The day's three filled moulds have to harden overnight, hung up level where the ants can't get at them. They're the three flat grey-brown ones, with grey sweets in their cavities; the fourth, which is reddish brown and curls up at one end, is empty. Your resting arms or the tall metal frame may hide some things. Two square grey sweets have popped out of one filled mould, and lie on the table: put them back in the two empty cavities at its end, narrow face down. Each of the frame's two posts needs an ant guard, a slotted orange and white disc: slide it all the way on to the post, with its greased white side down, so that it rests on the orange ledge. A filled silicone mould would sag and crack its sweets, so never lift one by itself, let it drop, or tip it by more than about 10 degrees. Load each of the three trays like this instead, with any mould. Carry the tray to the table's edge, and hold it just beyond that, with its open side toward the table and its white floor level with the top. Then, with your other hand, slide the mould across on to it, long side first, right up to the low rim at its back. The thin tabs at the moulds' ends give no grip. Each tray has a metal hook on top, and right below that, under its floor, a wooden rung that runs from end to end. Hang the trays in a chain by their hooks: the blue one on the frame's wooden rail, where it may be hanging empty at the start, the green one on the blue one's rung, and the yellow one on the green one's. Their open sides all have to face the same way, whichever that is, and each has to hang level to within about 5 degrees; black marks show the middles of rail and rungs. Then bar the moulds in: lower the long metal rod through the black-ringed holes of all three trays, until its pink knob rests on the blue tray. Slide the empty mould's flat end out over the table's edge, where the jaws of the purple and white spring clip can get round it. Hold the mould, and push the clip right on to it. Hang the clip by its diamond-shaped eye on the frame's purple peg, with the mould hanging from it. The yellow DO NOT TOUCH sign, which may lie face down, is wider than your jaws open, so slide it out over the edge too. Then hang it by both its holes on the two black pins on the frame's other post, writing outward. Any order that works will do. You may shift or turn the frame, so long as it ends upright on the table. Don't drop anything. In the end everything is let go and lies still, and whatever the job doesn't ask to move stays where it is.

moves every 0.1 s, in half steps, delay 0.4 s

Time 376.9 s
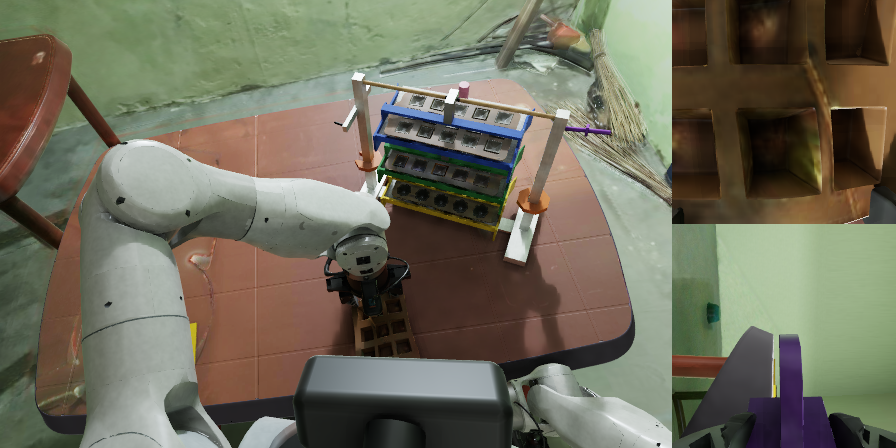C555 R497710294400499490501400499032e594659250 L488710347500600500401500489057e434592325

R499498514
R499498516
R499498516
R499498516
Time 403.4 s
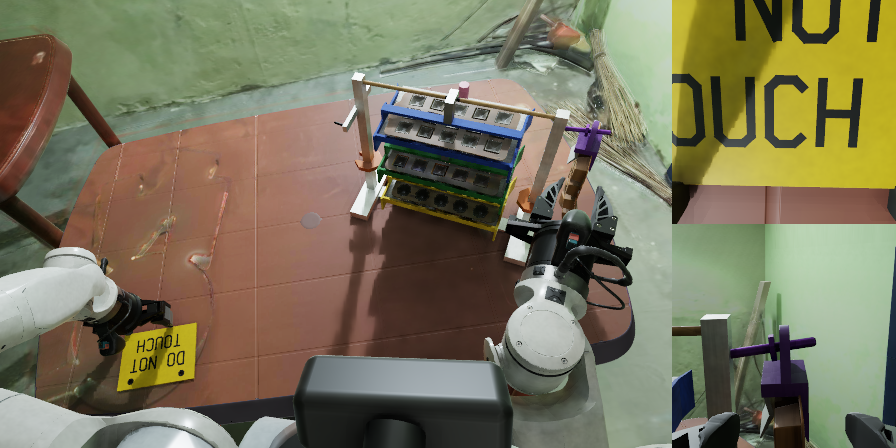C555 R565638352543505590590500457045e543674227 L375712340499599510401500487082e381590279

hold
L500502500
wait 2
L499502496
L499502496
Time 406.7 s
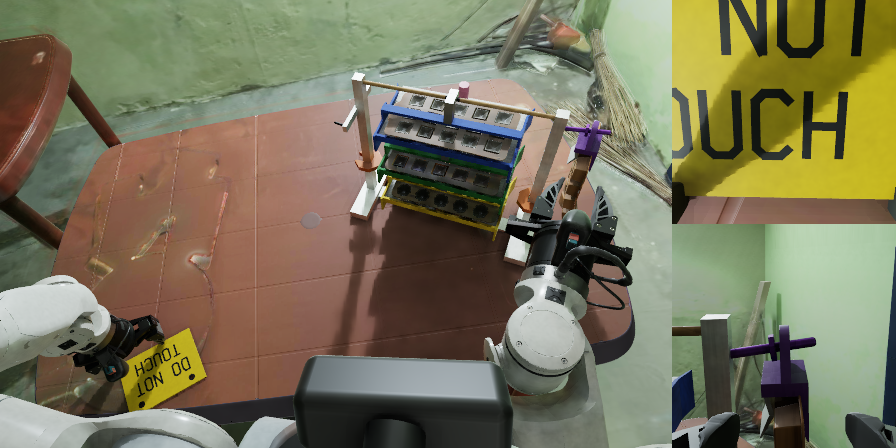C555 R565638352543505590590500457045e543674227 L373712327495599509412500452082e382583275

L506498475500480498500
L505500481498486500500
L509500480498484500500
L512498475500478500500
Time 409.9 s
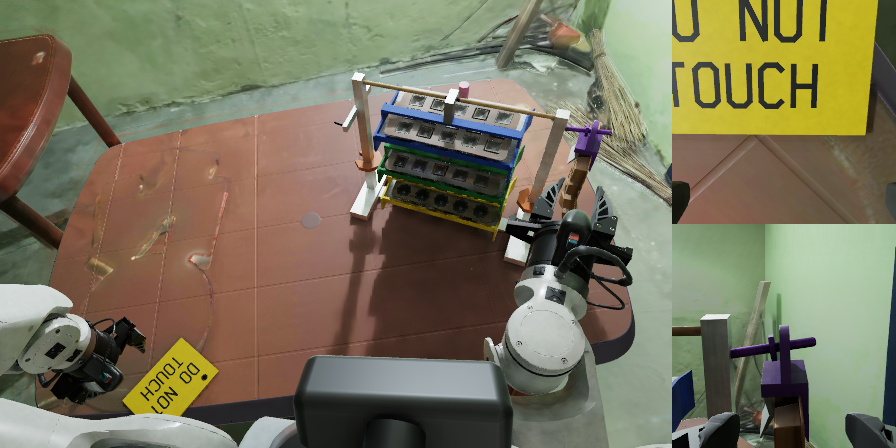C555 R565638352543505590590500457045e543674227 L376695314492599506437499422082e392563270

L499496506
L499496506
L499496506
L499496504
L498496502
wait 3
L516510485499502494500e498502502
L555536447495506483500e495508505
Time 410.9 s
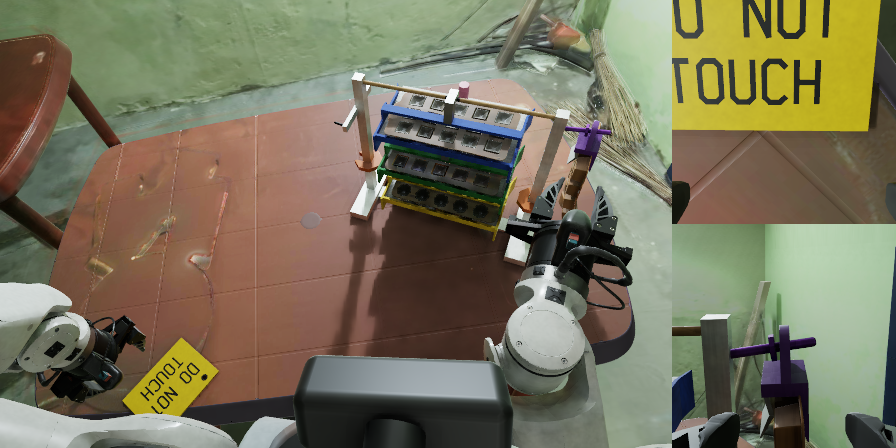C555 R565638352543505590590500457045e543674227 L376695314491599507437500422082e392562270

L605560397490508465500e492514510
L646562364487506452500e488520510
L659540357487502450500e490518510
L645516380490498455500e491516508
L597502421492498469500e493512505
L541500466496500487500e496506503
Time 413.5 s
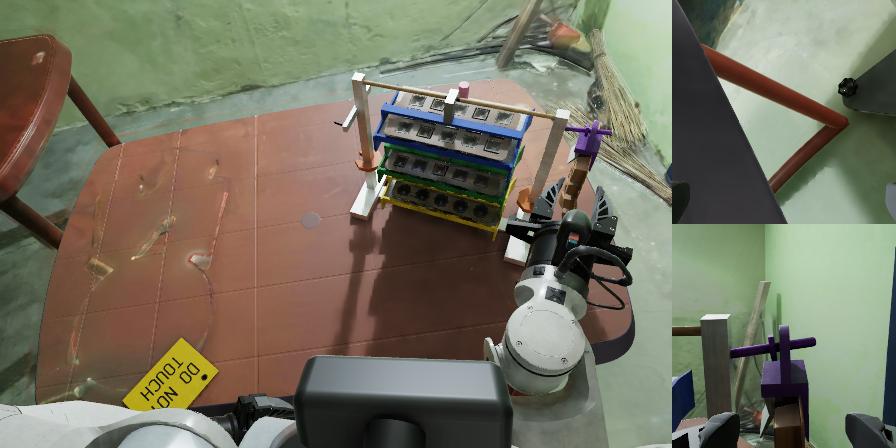C555 R565638352543505590590500457045e543674227 L451716291580556520469568433082e377604268

L446508483511466492500e517524416
L445506479508472497500e518514430
L454504480504480499500e515506447
L471502487502488500500e510502468
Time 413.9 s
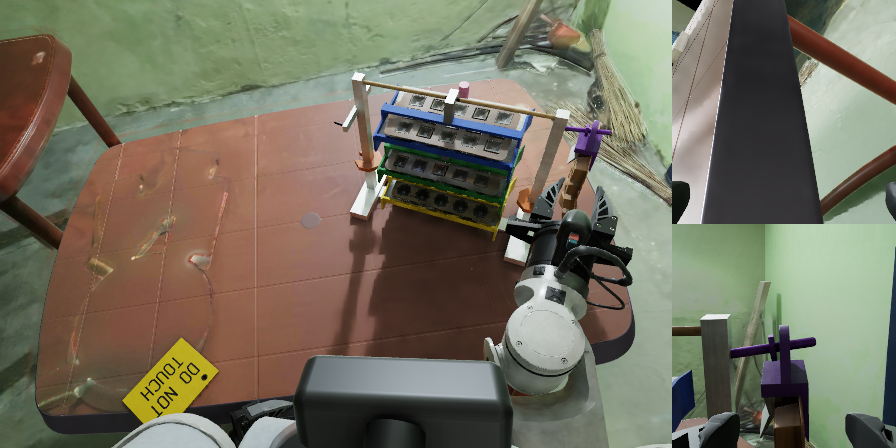C555 R565638352543505590590500457045e543674227 L451717293581535547501580440082e377620250

L489500496e504502487
L498500500
hold
hold
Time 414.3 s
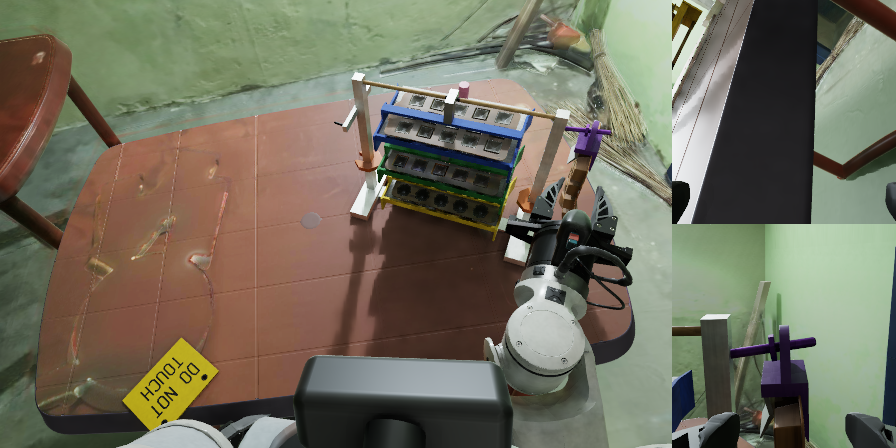C555 R565638352543505590590500457045e543674227 L442717290573530562513583445082e380622237

hold
L485500509506494501500e504506489
L442500529518476507500e518516464
L386498543531454515500e533528437
L340492527541438523500e552538417
L317486491542432529500e569542410
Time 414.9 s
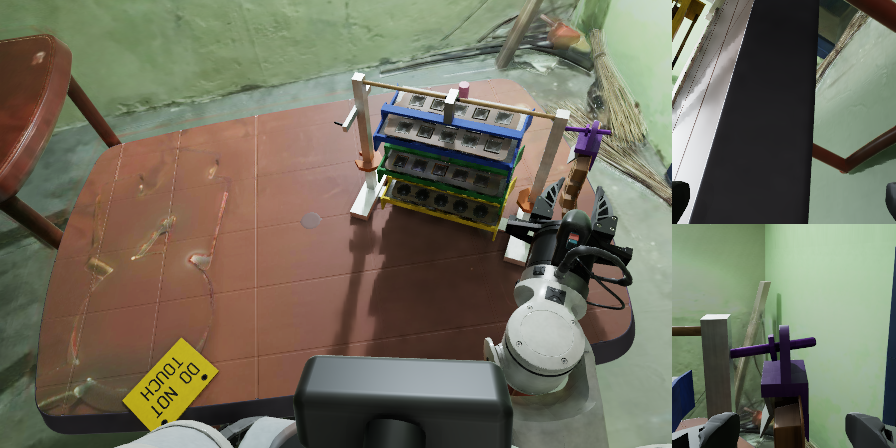C555 R565638352543505590590500457045e543674227 L440718289571530564514583446082e381623235

L322482449539432534500e580540414
L351480417531438535500e580536426
L394482410520452529500e569526445
L439488434511472518500e543514468
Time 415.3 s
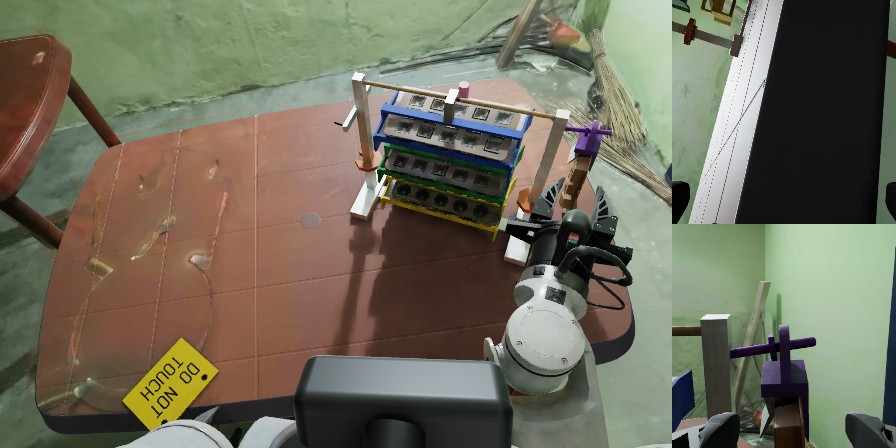C555 R565638352543505590590500457045e543674227 L415715295540517590518595475082e390629222

L477494472503490508500e516506489
L493498497
hold
hold
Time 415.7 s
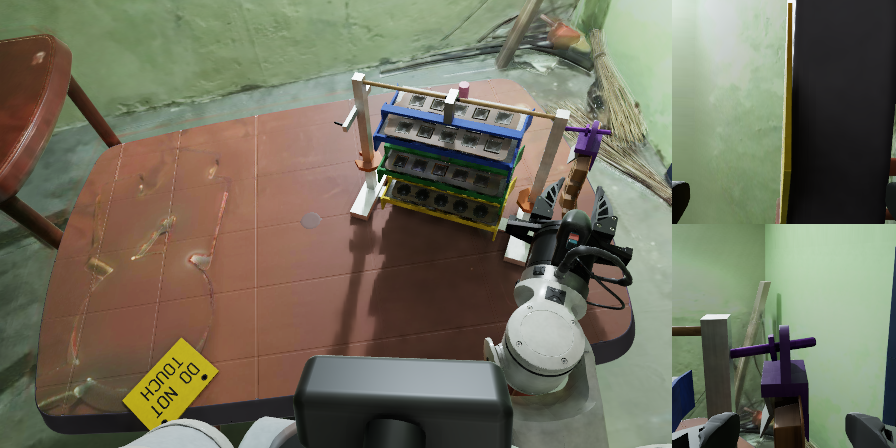C555 R565638352543505590590500457045e543674227 L390712282502502600503600498082e404635208

hold
L500500512500500500460
L500502524500500500460
L498500533502500502460
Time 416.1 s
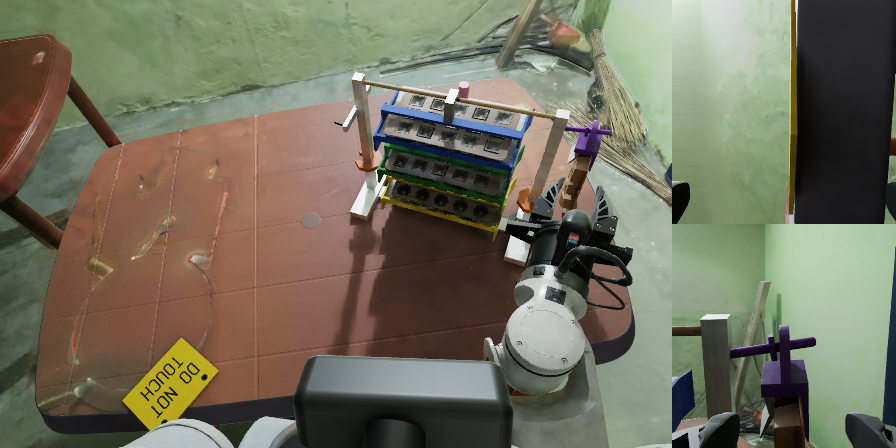C555 R565638352543505590590500457045e543674227 L387711279498501600500600499082e406636207

L498498531502500502478e511510496
L499498527500500500490e515508493
L498498523
L500498522
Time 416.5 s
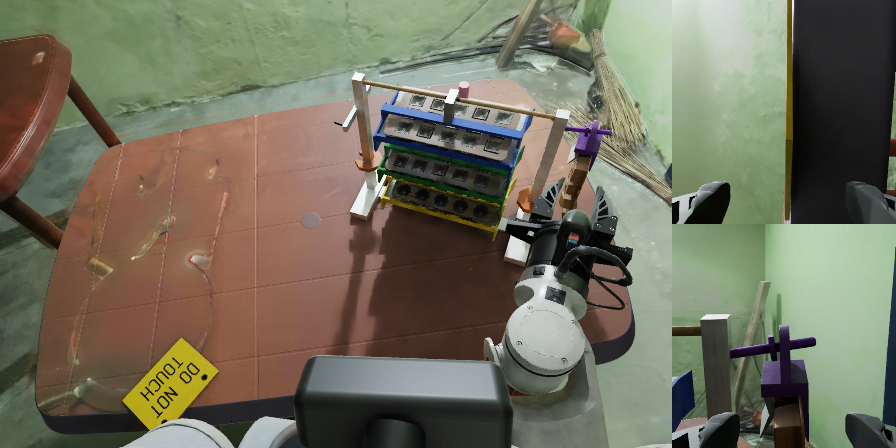C555 R565638352543505590590500457045e543674227 L387712281498501600500600499043e406636207

L500500520
L499498518
L497498519e509508496
L499498516e513510496
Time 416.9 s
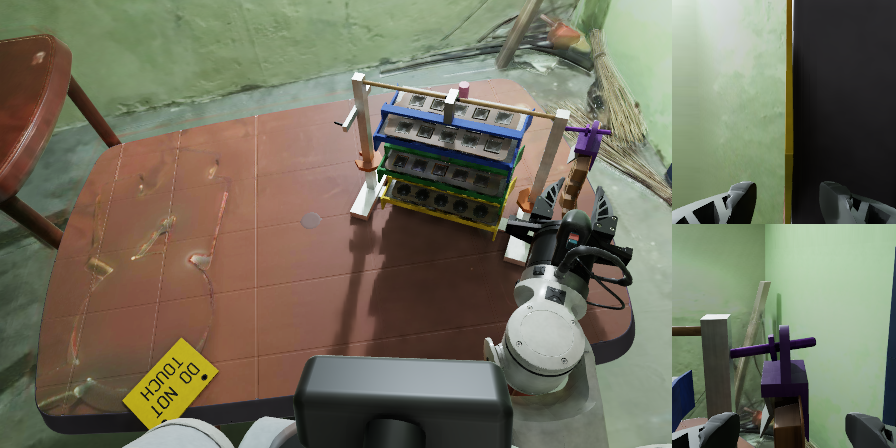C555 R565638352543505590590500457045e543674227 L386712286498501600500600499028e407638206

L499498514
L500498512
L500498512
L500498510
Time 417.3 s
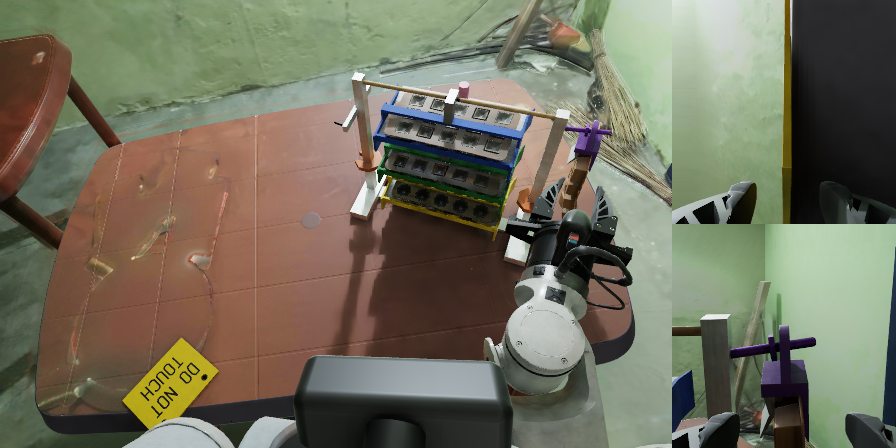C555 R565638352543505590590500457045e543674227 L386712289498501600500600499028e408639207

L498498511
L498498511
L498498513e510508498
L500498512e510508498
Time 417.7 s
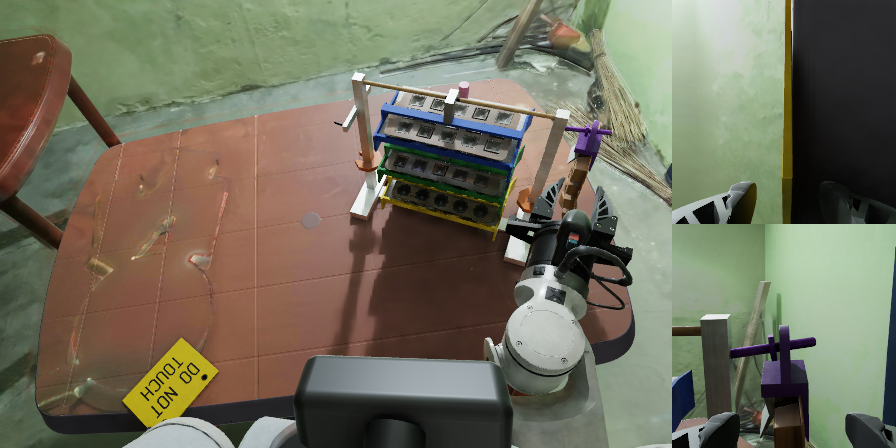C555 R565638352543505590590500457045e543674227 L386712291498501600500600499028e409639207

L500498510
L499498508
L497498509
L498498511
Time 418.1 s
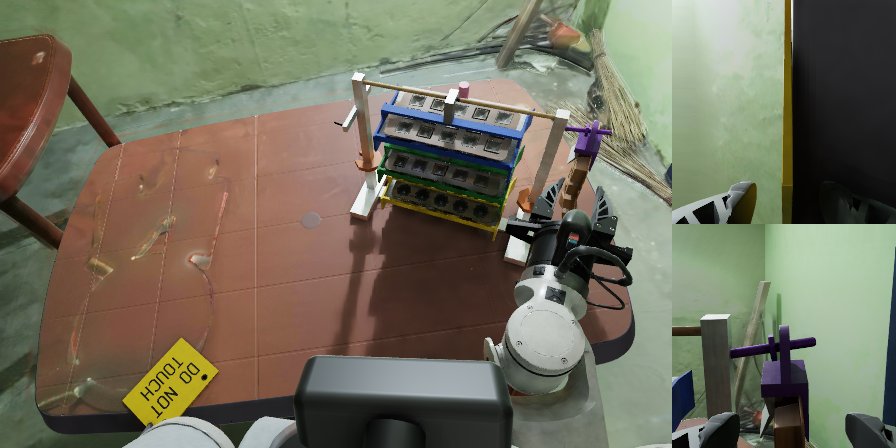C555 R565638352543505590590500457045e543674227 L386712293498501600500600499028e409640207

L500498512
L500498510
L499498506
L499498504
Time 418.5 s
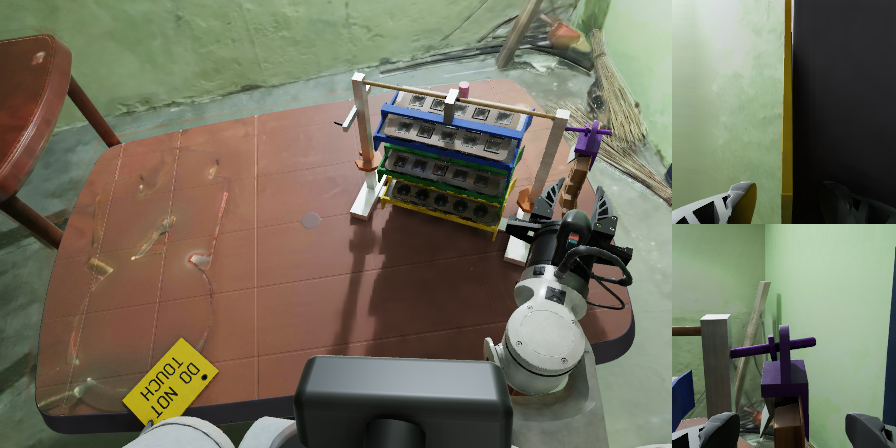C555 R565638352543505590590500457045e543674227 L386712294498501600500600499028e410641207

L499498504
L499498504
hold
hold
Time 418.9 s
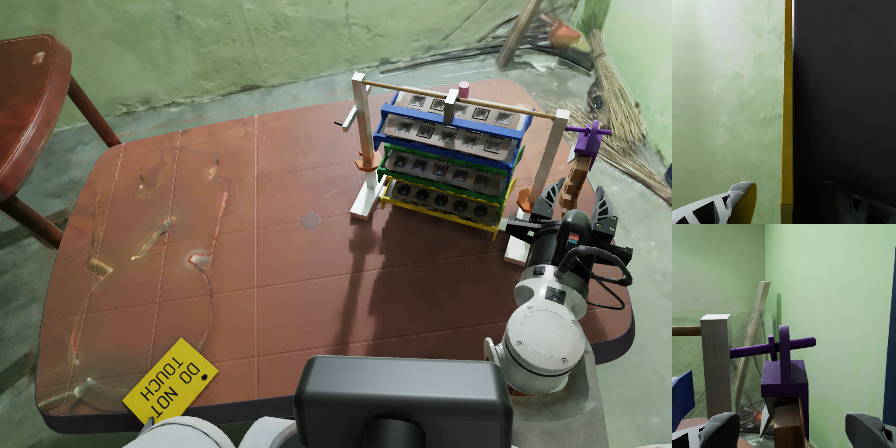C555 R565638352543505590590500457045e543674227 L386712296498501600500600499028e409641207

hold
L500500500500500500473
L500500500500500500473
L500500500500500500487
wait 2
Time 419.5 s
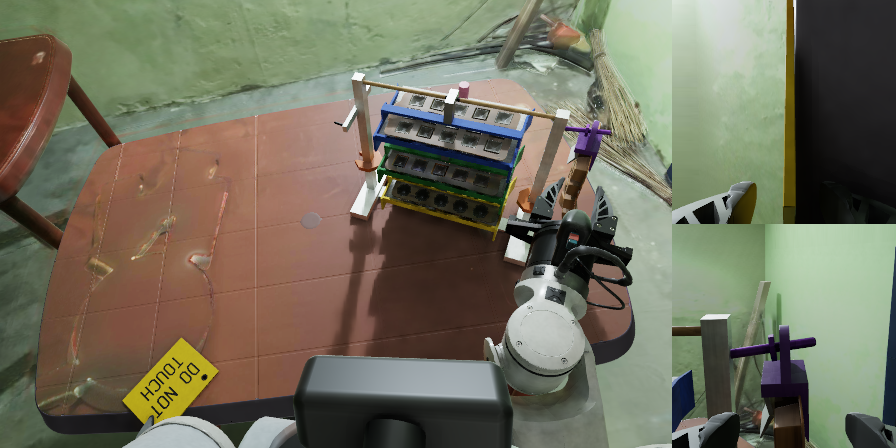C555 R565638352543505590590500457045e543674227 L386712296498501600500600499021e409641207

hold
L500488500
L500476500
L500468500
L500466500
L500466500
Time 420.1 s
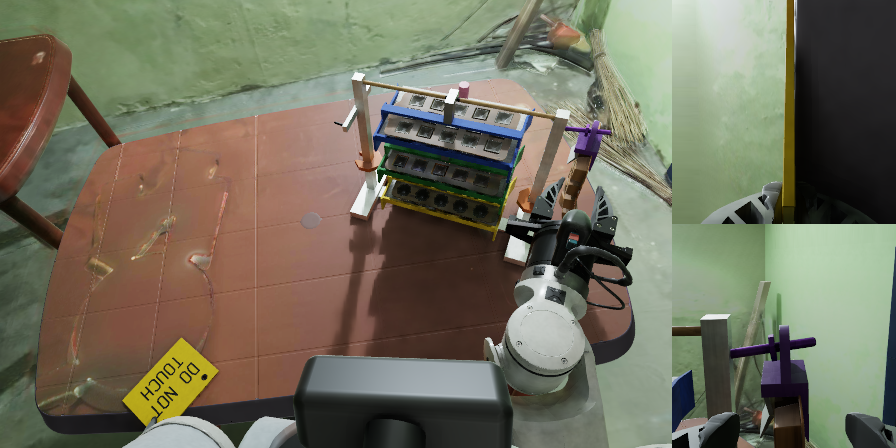C555 R565638352543505590590500457045e543674227 L386711296498501600500600499004e409640207

L500470500
L500482500
L500492500
hold
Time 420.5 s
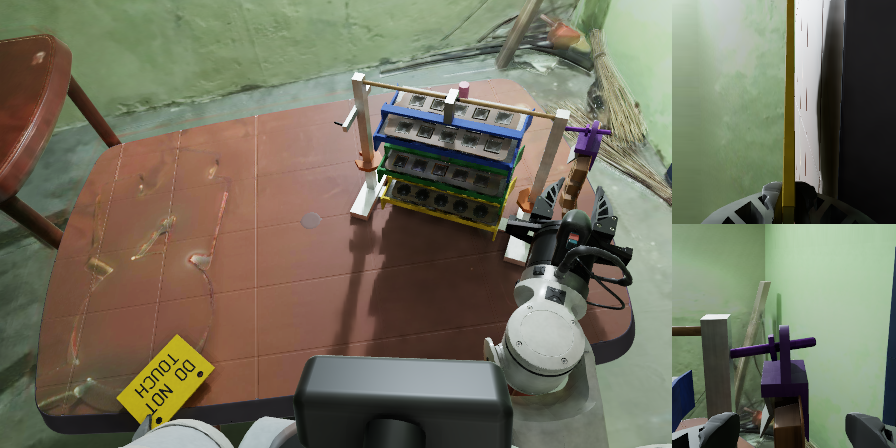C555 R565638352543505590590500457045e543674227 L386706296498501600500600499004e409636204

hold
L495492507e496498501
L481476528503498504497e483490507
L467452555505496505497e466478516
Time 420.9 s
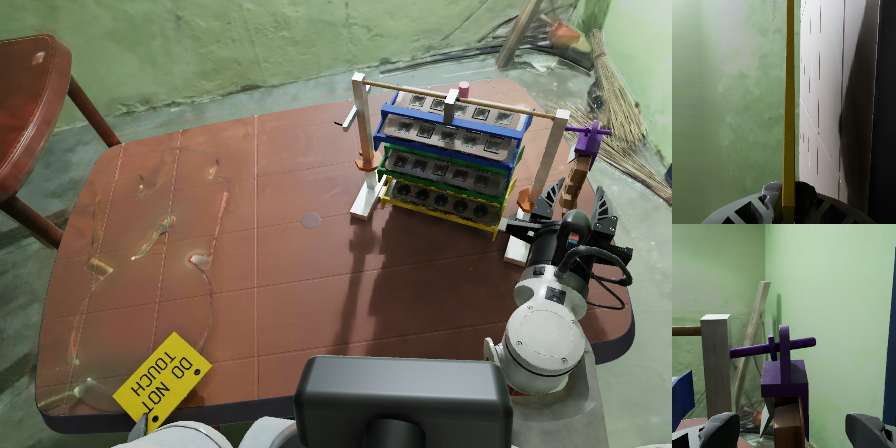C555 R565638352543505590590500457045e543674227 L386703296498501600500600499004e408633203

L462432582505496503497e452466525
L470422603504496499497e441458535
L489418618503498495497e437456546
L517424625500500488497e435454557
L545436626494504481497e439452566
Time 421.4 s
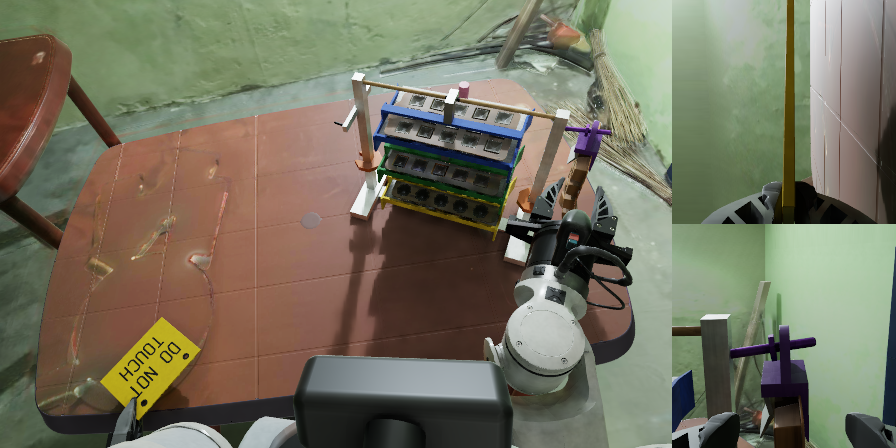C555 R565638352543505590590500457045e543674227 L380697304495500600498600500004e403630206

L578454618487508474497e444456571
L604474601482510471497e451460576
L624490579478514469497e459468575
L630504556475516472497e470474569
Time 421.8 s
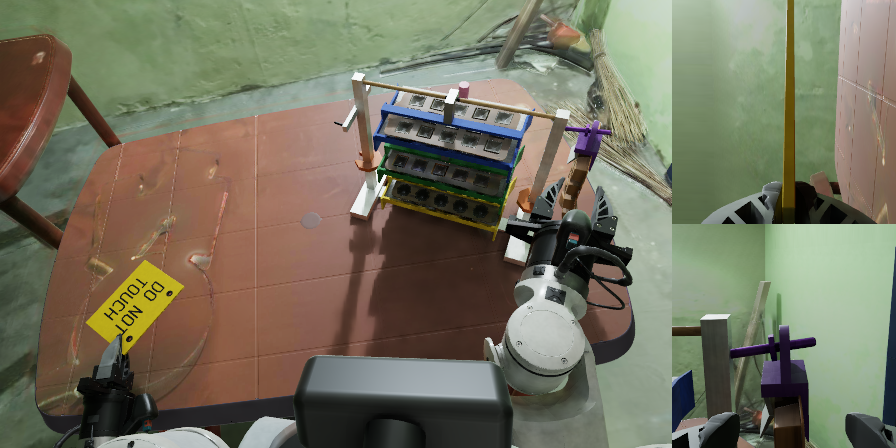C555 R565638352543505590590500457045e543674227 L378682328492501600504600499004e390621216

L621510531475514476497e478482559
L600510514480512481497e486488545
L564506505488508488497e493494528
L525500502495504495497e498496511
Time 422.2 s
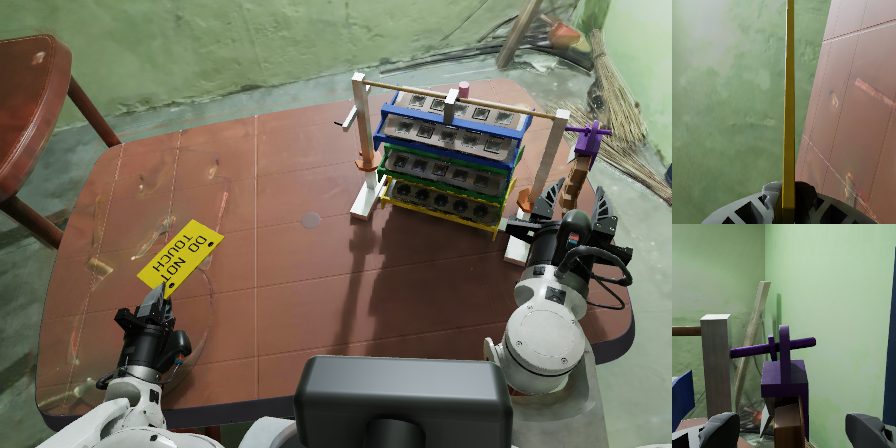C555 R565638352543505590590500457045e543674227 L399679348500517599524596484004e381613231

L504498499
hold
hold
hold
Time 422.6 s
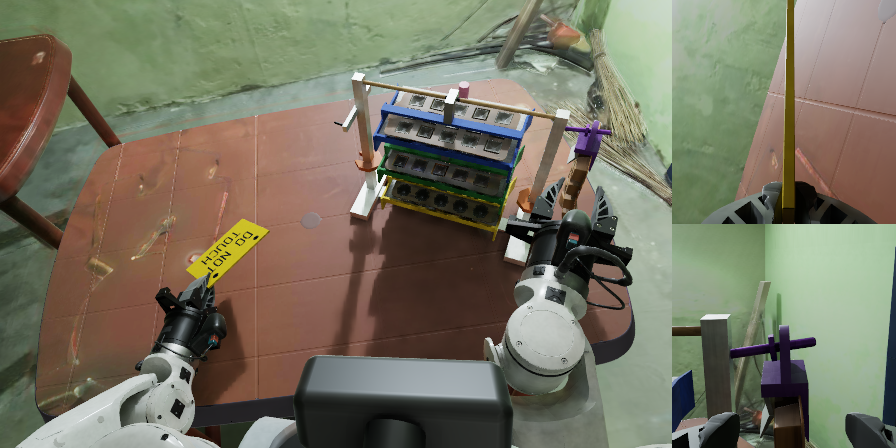C555 R565638352543505590590500457045e543674227 L415681351509529595533590470004e378611239

L498498502e499500504
L490496512500496502497e498500511
L480494526500494502497e496498521
L473488542500492502497e494496532
L467486553500490502497e493494540
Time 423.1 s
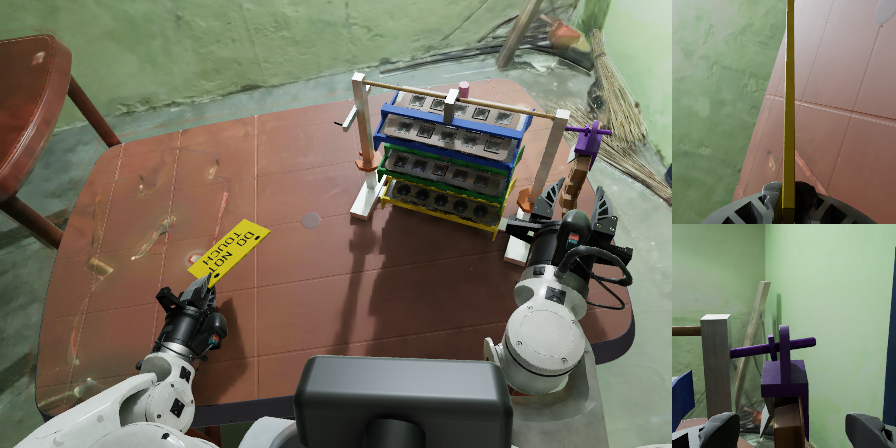C555 R565638352543505590590500457045e543674227 L416681350510529595533589469004e378611240

L466482561500488502497e493494548
L466478571500486500497e494494556
L470472581500486498497e497494562
L477466587499486494497e500496565
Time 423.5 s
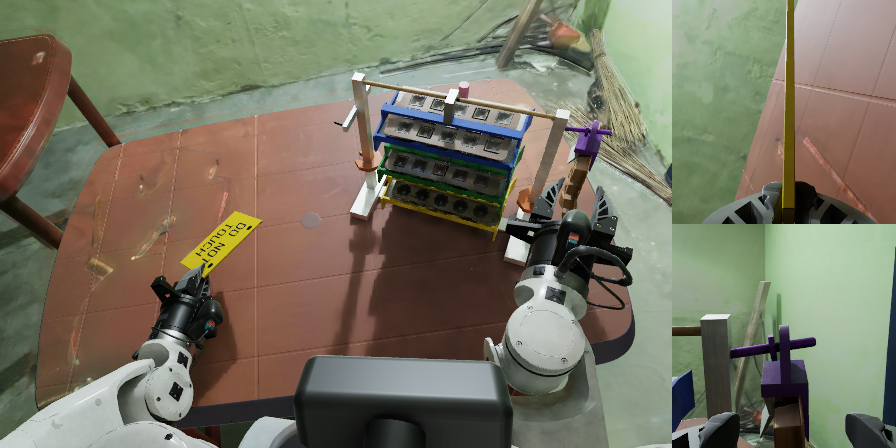C555 R565638352543505590590500457045e543674227 L411679357505530595534589470004e377610245

L490464589498484490497e503500571
L504464591499484486497e508502576
L521464592499484482497e512506577
L533464590496486476497e516508578
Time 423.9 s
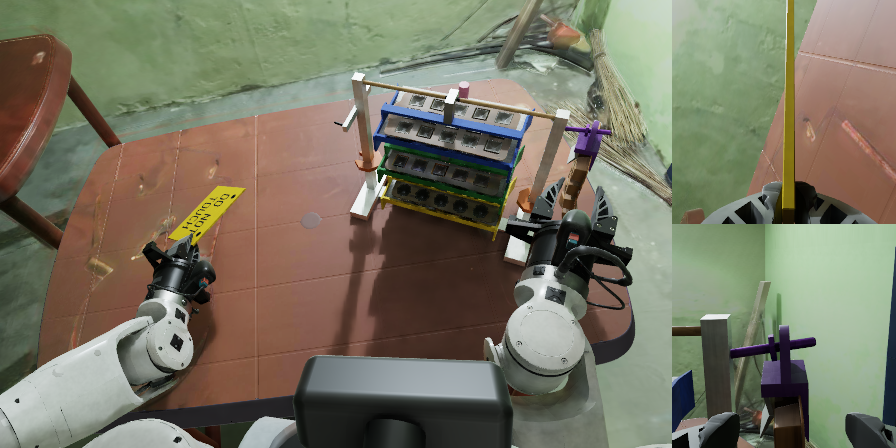C555 R565638352543505590590500457045e543674227 L405675372496531595539588473004e376609257

L550462584493488471497e520508576
L565466576492488467497e525512573
L583474566489492463497e529518572
L595478554485494462497e533520567
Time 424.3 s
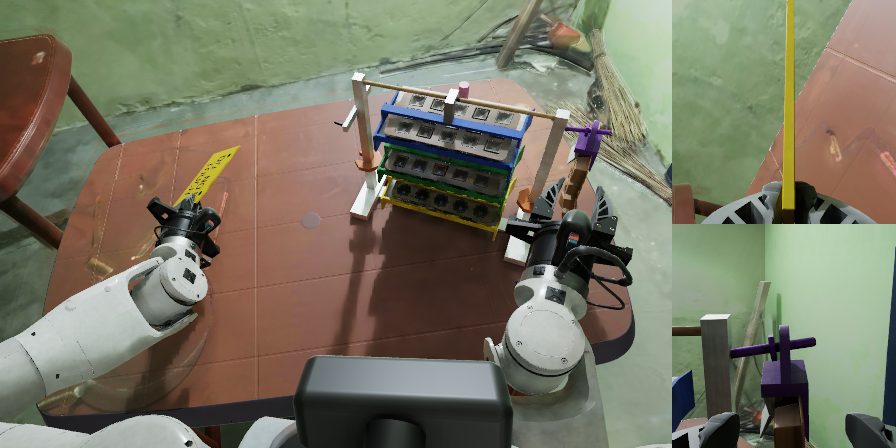C555 R565638352543505590590500457045e543674227 L406670387489535593550583475004e377609270

L604478544482496459497e536520563
L612480533482500457497e537520558
L614482522482502459497e538520550
L614482512481504461497e537520546
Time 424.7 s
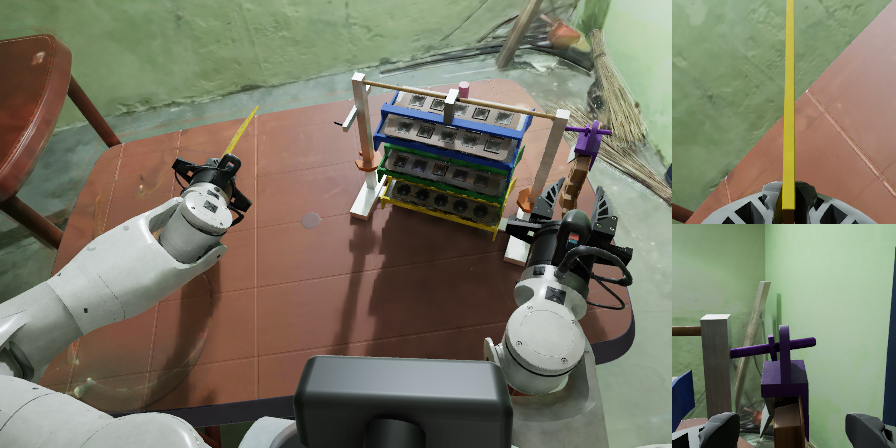C555 R565638352543505590590500457045e543674227 L423663404492546589573563474004e383612287

L607478505481504463497e536520540
L596476501481506465497e532518533
L585480497484506470497e527516528
L568482494487506476497e522514520
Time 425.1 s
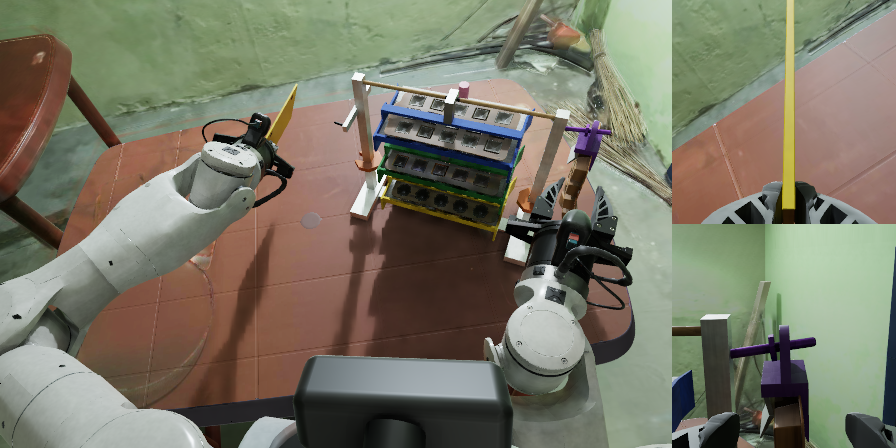C555 R565638352543505590590500457045e543674227 L447660409509558581588533466004e390616298

L548486495491504483497e517510513
L526490497494502489497e510506508
L510496500e505502503
hold
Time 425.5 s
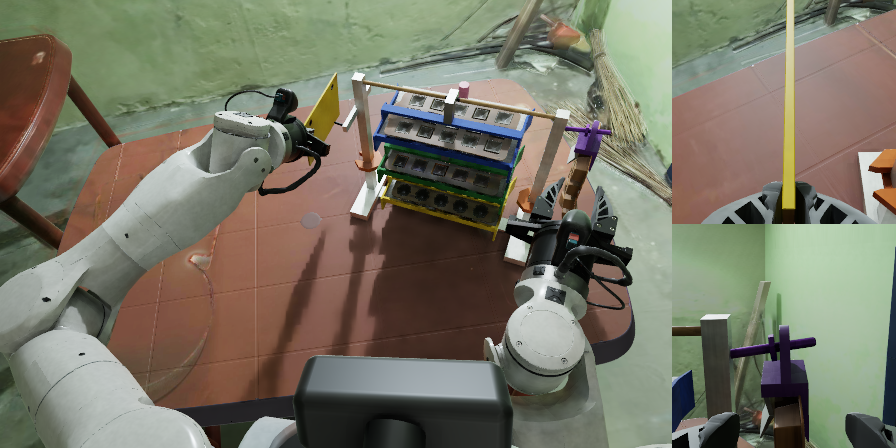C555 R565638352543505590590500457045e543674227 L467655409527564572591507460004e396620305

hold
hold
hold
hold
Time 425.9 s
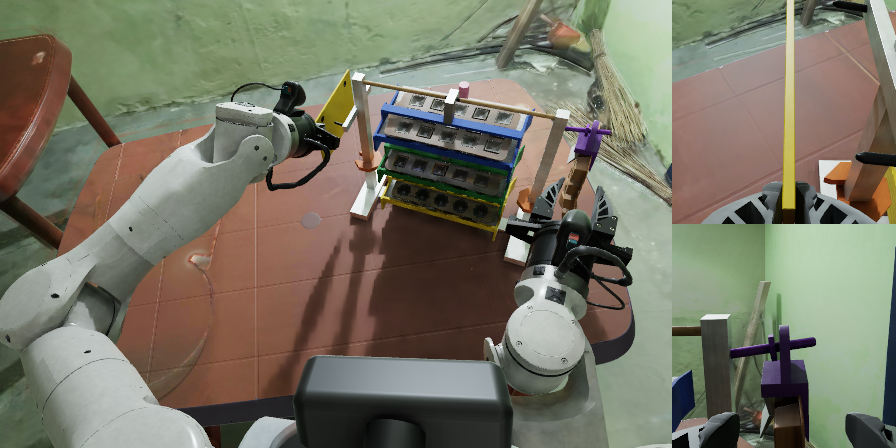C555 R565638352543505590590500457045e543674227 L471654408532564569591499458004e398621306

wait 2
L506502497
L511502494
L513502494
L511504494
L509504494
L509504494e501484504
L509502496e499482504
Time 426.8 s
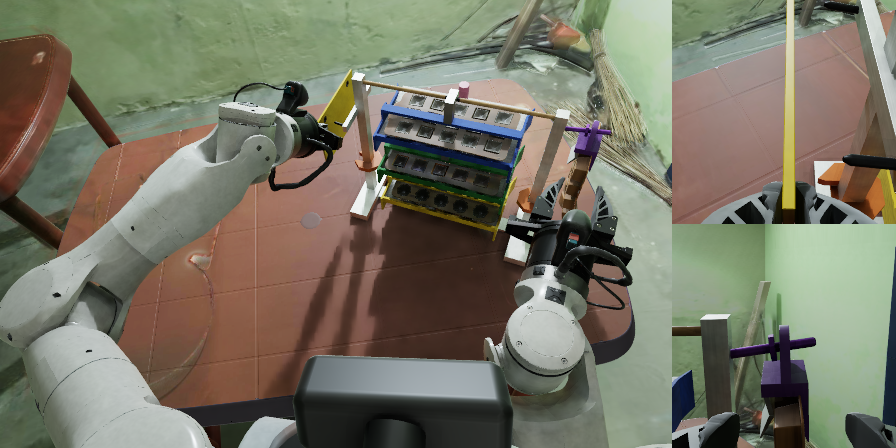C555 R565638352543505590590500457045e543674227 L473654408533564569591499458004e399621307

L502496500
L500500500
L502500498
L504500497
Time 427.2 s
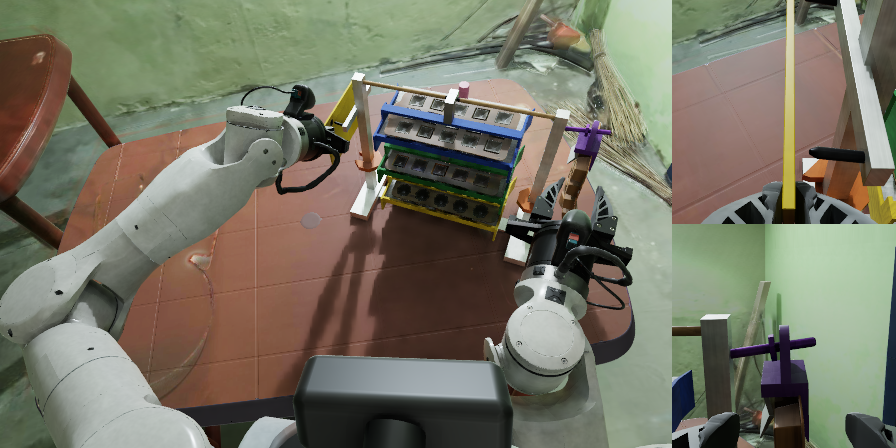C555 R565638352543505590590500457045e543674227 L476655406533565569591498458004e399620307

L506502497
L506502497
L506502497e501488504
L506502497e501486504
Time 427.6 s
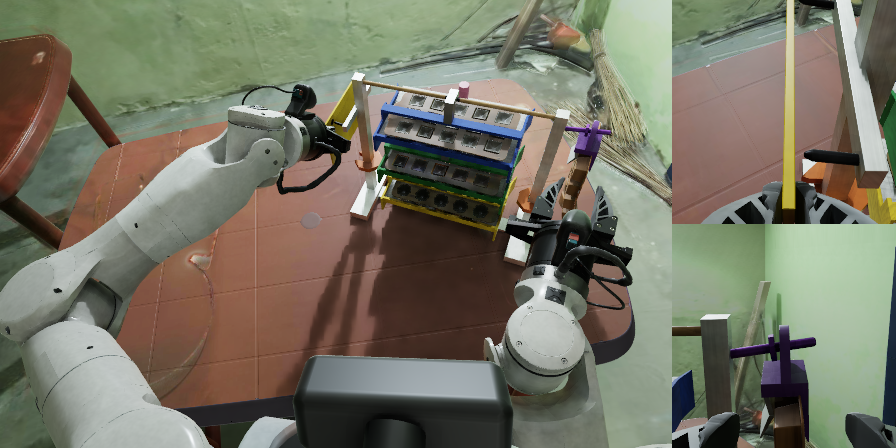C555 R565638352543505590590500457045e543674227 L476655406533565569591499458004e399619308

L504500497
L502502498
L504502497
L506502497
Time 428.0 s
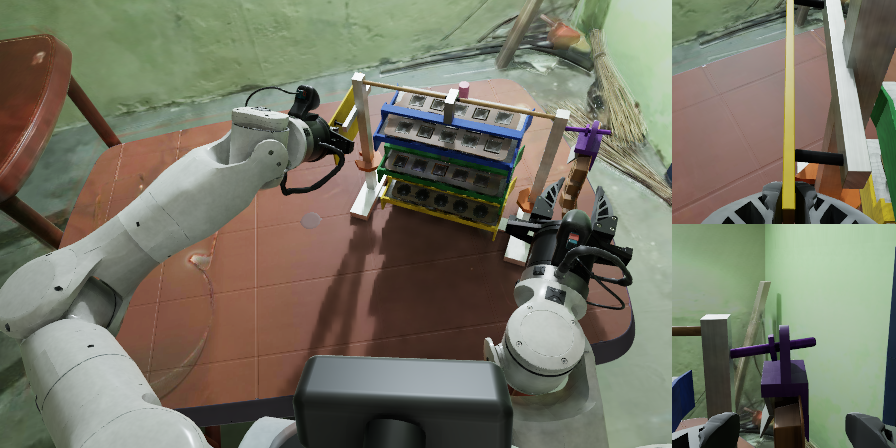C555 R565638352543505590590500457045e543674227 L477655406533564569591499458004e399619308

L504502497
hold
hold
hold
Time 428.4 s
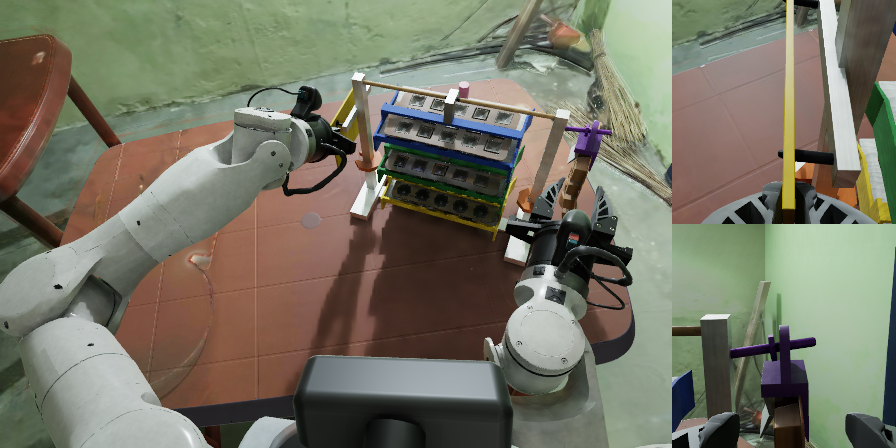C555 R565638352543505590590500457045e543674227 L478655405533564569591499458004e400618308

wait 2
L502502498498500500497
L504502497
L506502497498500498497
L506502497
L506504497
L506504497498502498497
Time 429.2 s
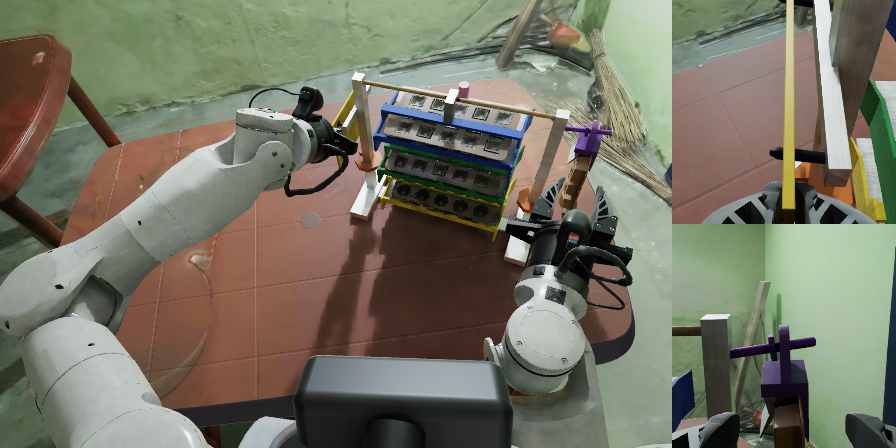C555 R565638352543505590590500457045e543674227 L479655405533564569591499458004e400618309

L506504497498502498514
L502502498500500498510
L500502500500500500507
hold
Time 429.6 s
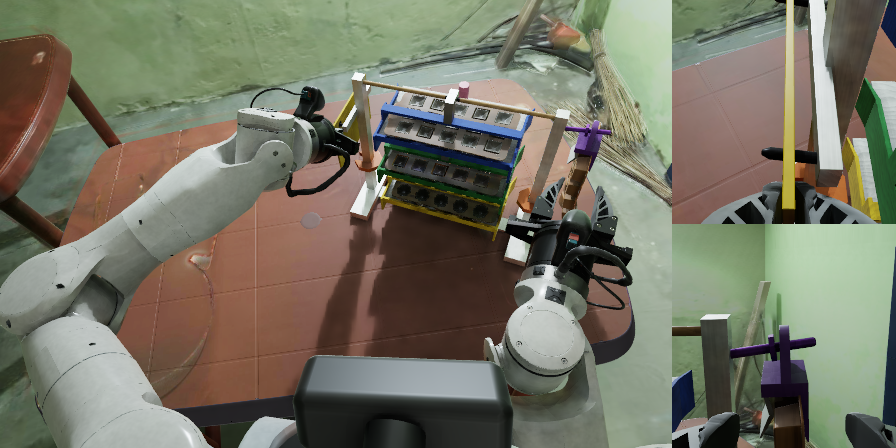C555 R565638352543505590590500457045e543674227 L479655404533565569591498458004e400618309

hold
hold
L494494491
L493486483
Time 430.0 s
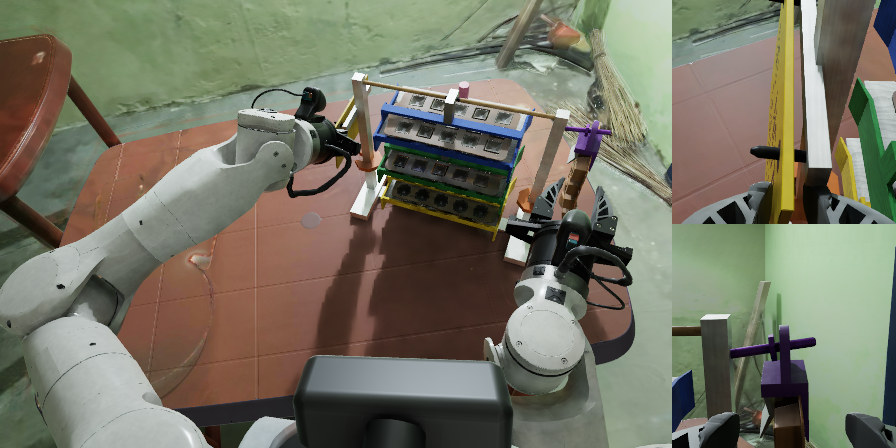C555 R565638352543505590590500457045e543674227 L480655404534565568591497458014e400618309

L488478480
L490478479
L489480482
L493486485e488482490
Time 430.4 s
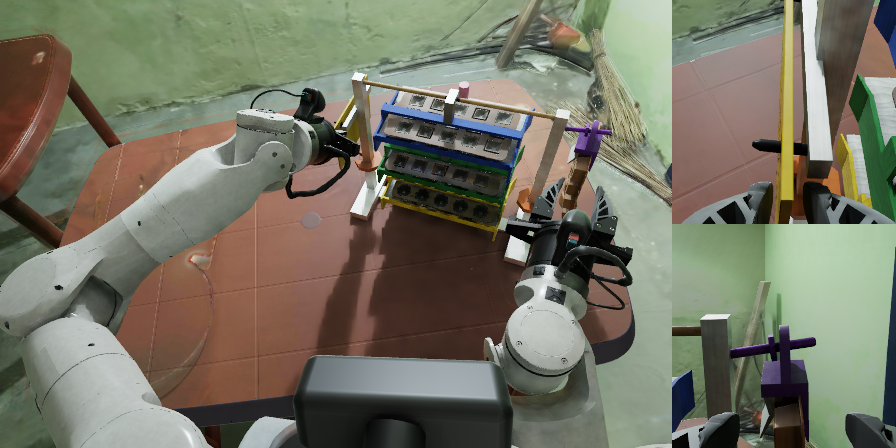C555 R565638352543505590590500457045e543674227 L479655403534565568591497458014e399618308

L491484485500500500537e488482490
L491482481500500500537
L488480480500500500523
L490480479
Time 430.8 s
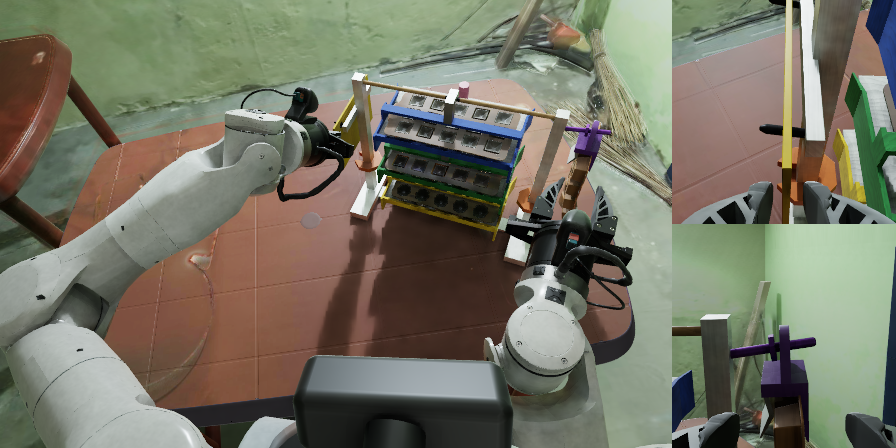C555 R565638352543505590590500457045e543674227 L478651399534565568591497458014e396616306

L491482483
L494490491
L497496496
hold
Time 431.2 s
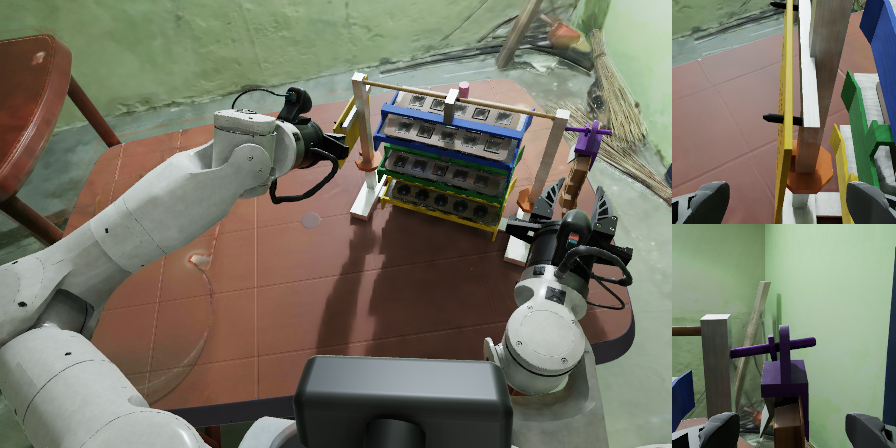C555 R565638352543505590590500457045e543674227 L476647396534565568591497458050e394614304

hold
hold
hold
hold
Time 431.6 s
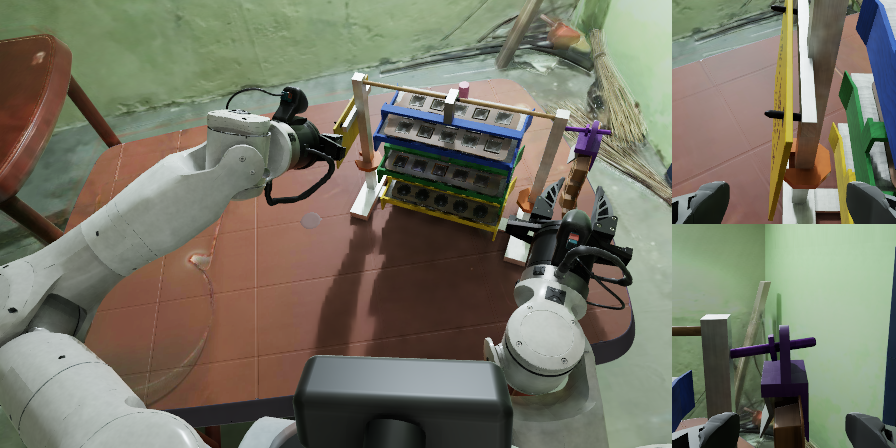C555 R565638352543505590590500457045e543674227 L475646394534565568590497457050e393613302

hold
hold
hold
hold
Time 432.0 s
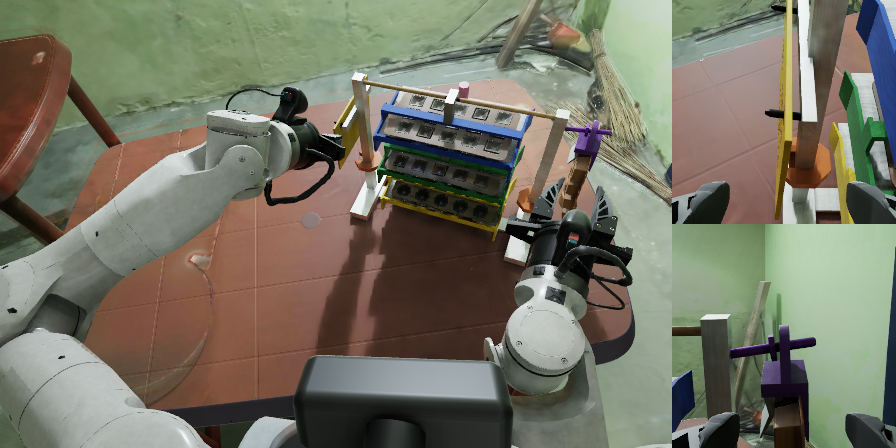C555 R565638352543505590590500457045e543674227 L475646394534565568591497458050e393613302

hold
hold
hold
hold
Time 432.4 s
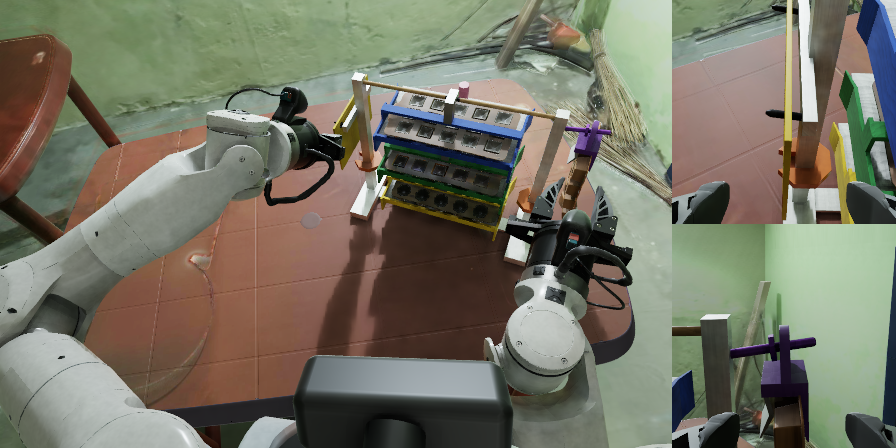C555 R565638352543505590590500457045e543674227 L475646394534565568591497458050e393613302

hold
hold
hold
hold
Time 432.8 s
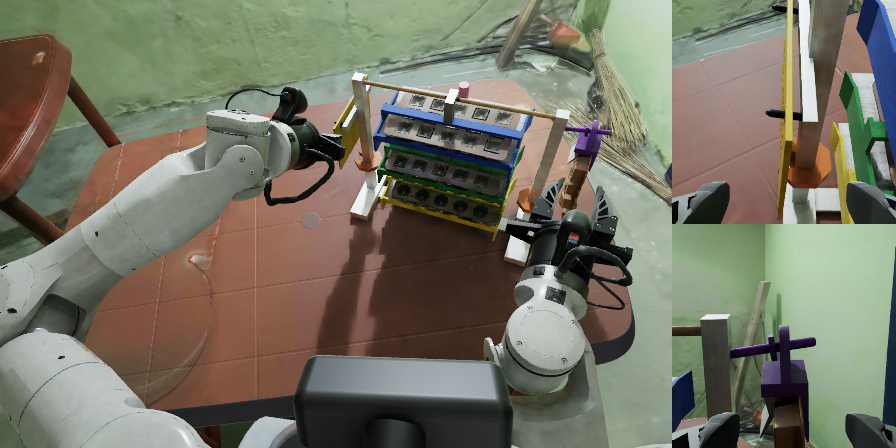C555 R565638352543505590590500457045e543674227 L475646394534565568591497458050e393613302

hold
hold
hold
hold
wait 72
done
